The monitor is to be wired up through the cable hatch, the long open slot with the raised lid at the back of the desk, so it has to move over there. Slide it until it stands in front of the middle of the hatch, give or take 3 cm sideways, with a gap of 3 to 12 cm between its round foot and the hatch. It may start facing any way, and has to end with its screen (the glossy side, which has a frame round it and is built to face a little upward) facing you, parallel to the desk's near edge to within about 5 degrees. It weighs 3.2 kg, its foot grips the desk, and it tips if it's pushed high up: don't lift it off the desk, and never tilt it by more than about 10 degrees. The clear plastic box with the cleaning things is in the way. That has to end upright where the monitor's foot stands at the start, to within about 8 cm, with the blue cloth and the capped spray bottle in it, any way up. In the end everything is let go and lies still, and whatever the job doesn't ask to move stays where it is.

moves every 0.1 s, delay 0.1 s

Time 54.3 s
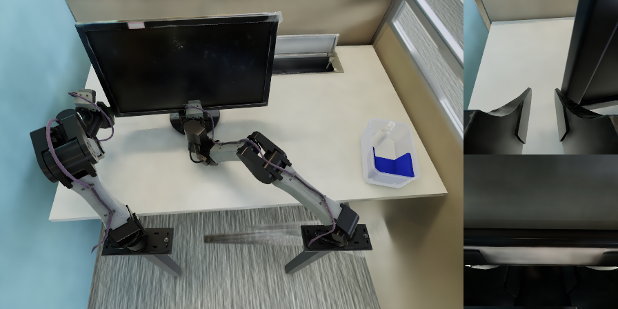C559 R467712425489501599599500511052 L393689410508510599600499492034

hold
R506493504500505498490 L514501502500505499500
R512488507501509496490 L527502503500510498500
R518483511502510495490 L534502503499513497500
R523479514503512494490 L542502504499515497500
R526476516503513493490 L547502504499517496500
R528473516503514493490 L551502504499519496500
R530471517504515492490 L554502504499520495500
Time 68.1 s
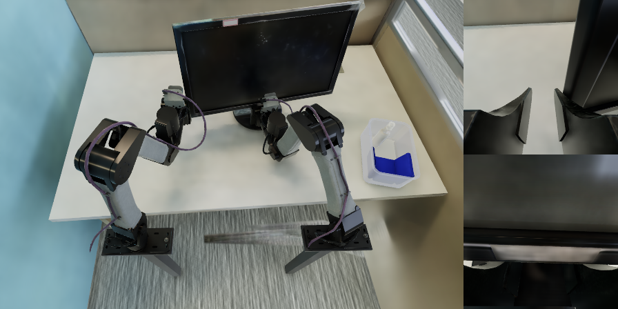C559 R532711432477501597597496523052 L459686412503508600600500497033

R567469508510525495490 L563490497504522493500
R569469508510525495490 L565490496503521493500
R565469508510525495490 L561490495503521493500
R567469508510525495490 L563490495503521493500
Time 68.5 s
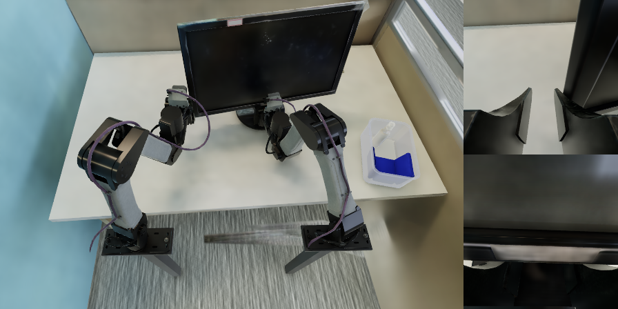C559 R535711432477501597597496523052 L463686412504508600600500496033

R565469508510525495490 L561491495503522493500
R568468508510525494490 L564490496504522493500
R566469507510525494490 L562491495503522493500
R569468507510525494490 L565490495504522493500
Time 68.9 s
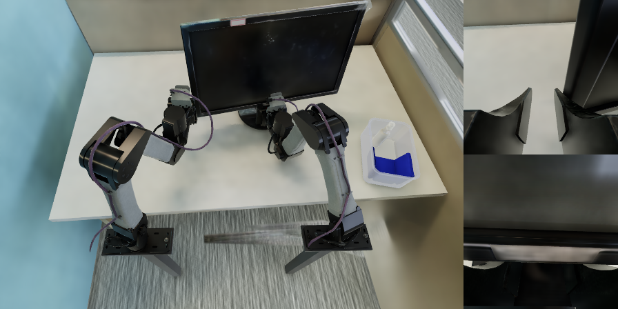C559 R537711432477501597597496523052 L464686412503508600600500497033

R566469507510525494490 L561490495503521493500
R568468507510525494490 L563490495503521493500
R565468507511525494490 L560490495503521493500
R567468507511525494490 L563490495504521492500
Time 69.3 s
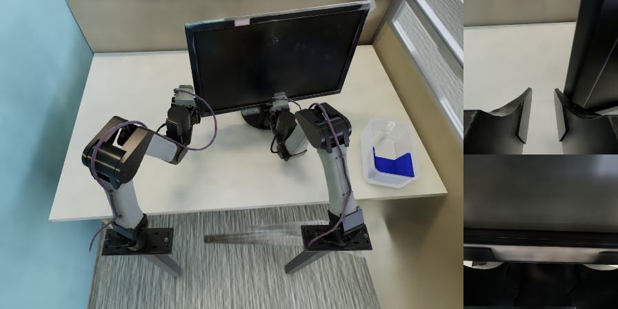C559 R540711432477501597597497523052 L468686413504508600600500496033

R564468507511525494490 L560490495504521493500
R568468507511525494490 L563490495504521492500
R566468507511525494490 L561490495503521492500
R569467507511525494490 L564490495503521492500
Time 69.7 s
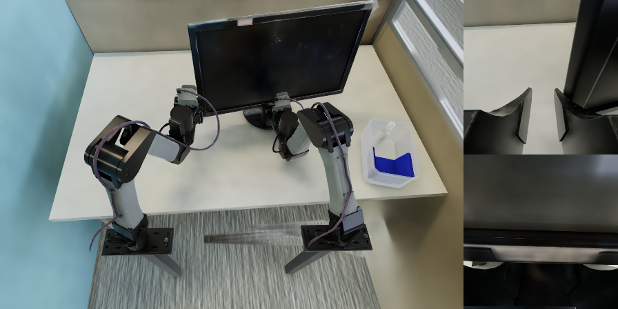C559 R543711432477501597597497523052 L470686413504508600600500496033

R566467507511525494490 L562490494503521492500
R568467507511525494490 L564490494503521492500
R565467506511525494490 L561491494503521492500
R568467506512525494490 L564490494503521492500
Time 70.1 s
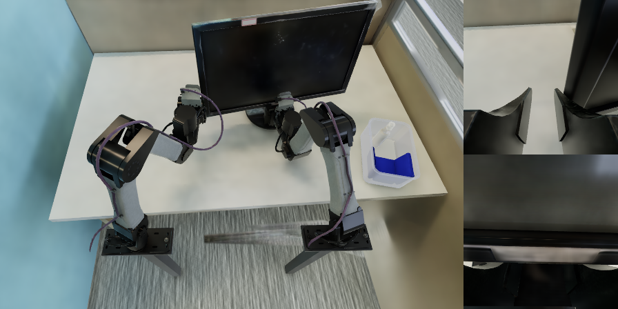C559 R545711433477502597597497523052 L473686413504508600600500496033

R566467506512525494490 L561491494503521492500
R568467506512525493490 L563491494503521492500
R566467506512525493490 L561491493503521492500
R569467506512525493490 L564490493503521492500
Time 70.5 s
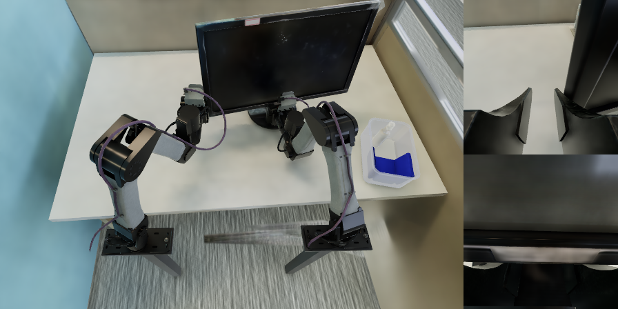C559 R548711433477502597597497523052 L475686413504508600600500496033

R567467505512525493490 L561491493503521492500
R564467505512525493490 L559491493503521492500
R567466505512526493490 L561491493503521492500
R565466505512526493490 L560491493503521492500
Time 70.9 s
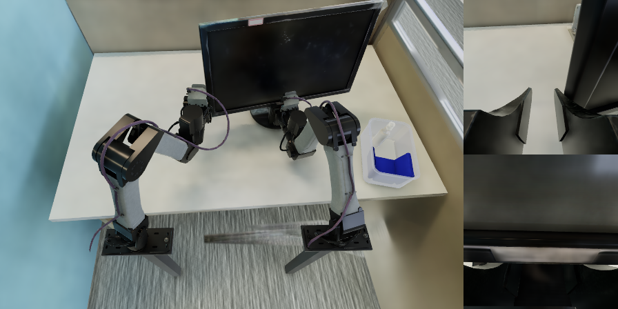C559 R550711433477502597597497523052 L477686413504508600600500496033

R564466505512526493490 L559491493503521492500
R567466505512526493490 L562491493503521492500
R565466505513525493490 L560491493503521492500
R564466505513525493490 L559491493503521492500
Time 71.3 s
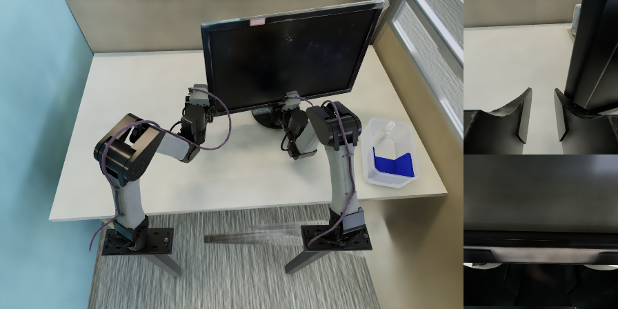C559 R551711433477502597597497523052 L479686414504507600600500496033

R567466505513525493490 L562491493503521492500
R566466505513525493490 L560491492503521492500
R565466504513525493490 L559491492503521492500
R567465504513526493490 L562491492503521492500
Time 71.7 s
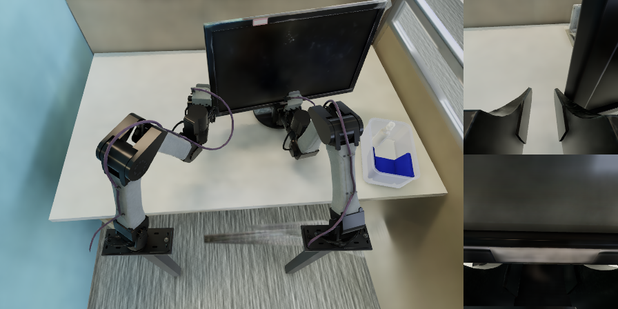C559 R553711433477502597597497523052 L481686414504507600600500495033

R565466504513526493490 L560491492503521492500
R564466504513526493490 L559491493503521492500
R568465504513526493490 L562491492503521492500
R566465504513526493490 L560491492503521492500
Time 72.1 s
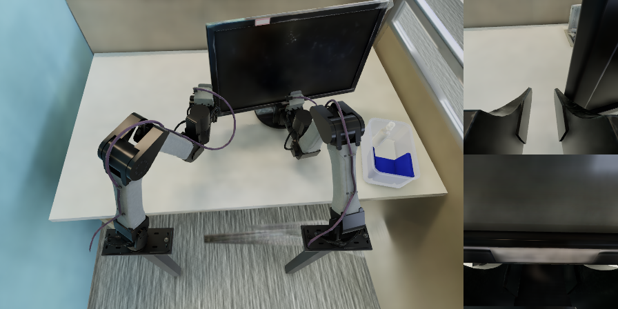C559 R555711433477502597597497523052 L482686414504507600600500496033

R565465504513525493490 L560491492503521492500
R565465504513526493490 L559491492503521492500
R566465504513526493490 L560491492503520492500
R565465504513526493490 L559492492503520492500
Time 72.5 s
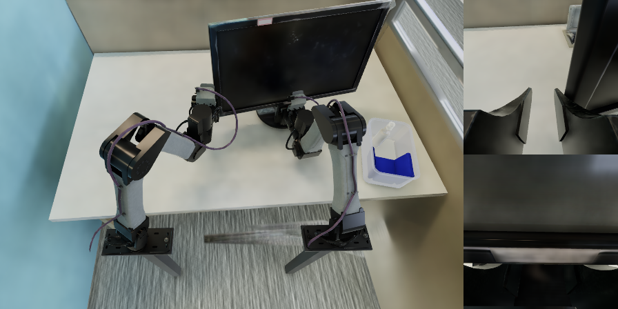C559 R556711434477503597597497523052 L484686414505507600600500495033

R564465504513525492490 L558492491503521492500
R550473502511522495490 L543496493501516494500
R539478500509519497490 L531500495501512495500
R532483499507517498490 L523503496500510496500
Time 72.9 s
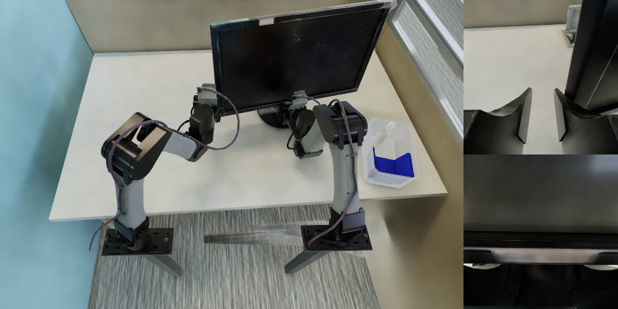C559 R557711434477503597597497523052 L485686414504507600600500496033

R532483500507517498490 L523503496500509496500
R527487498506516499490 L517505496499507497500
R522489497505515500490 L512507496499505498500
R519492497504514500490 L508508497499504499500
R517493496503513501490 L505509497498503499500
R515495496503512501490 L503510497498502500500
R512497495502512502490 L500511497
R510498495501511502490 L497512497498500501500
R508499494501510503490 L496513497
R506500494501510503490 L496513496497500501500
R507500494501510503490 L497513496
R508500494501510503490 L497513496
R509500494501510503490 L497513496
R509500494501510503490 L497513496
R509500494501510503490 L498513496
R508500494501510503490 L498510498
R509500495501510503490 L499506499
